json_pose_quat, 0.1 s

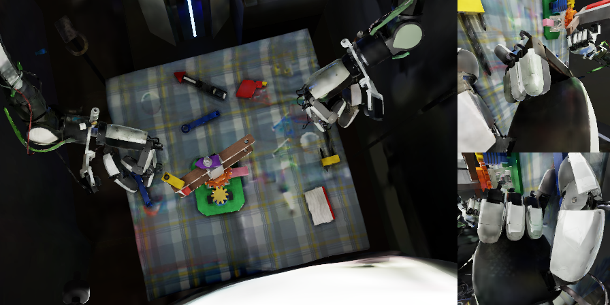R 477 -208 10, 51 5 -86, 6 -100 -2, 10, tips 40 91 69, 40 55 75, 22 77 8, 37 76 -6, 51 75 -20. L 450 229 58, 26 1 -96, 2 -100 0, 25, tips 45 -95 68, 42 -42 69, 27 -70 9, 41 -69 -5, 55 -66 -17. Camera 666 -52 1104, -19 5 -98, 23 97 0
{"right": {"position": [0.477, -0.208, 0.010], "rotation": [0.016, -0.964, -0.028, -0.266], "gripper": 0.010, "thumb": [0.040, 0.091, 0.069], "index": [0.040, 0.055, 0.075], "middle": [0.022, 0.077, 0.008], "ring": [0.037, 0.076, -0.006], "little": [0.051, 0.075, -0.020]}, "left": {"position": [0.450, 0.229, 0.058], "rotation": [0.003, -0.991, -0.009, -0.133], "gripper": 0.025, "thumb": [0.045, -0.095, 0.068], "index": [0.042, -0.042, 0.069], "middle": [0.027, -0.070, 0.009], "ring": [0.041, -0.069, -0.005], "little": [0.055, -0.066, -0.017]}}

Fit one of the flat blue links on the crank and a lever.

{"right": {"position": [0.476, -0.208, 0.010], "gripper": 0.000}, "left": {"rotation": [0.002, -0.991, -0.010, -0.133], "gripper": 0.031, "thumb": [0.045, -0.094, 0.068], "index": [0.042, -0.043, 0.069]}}
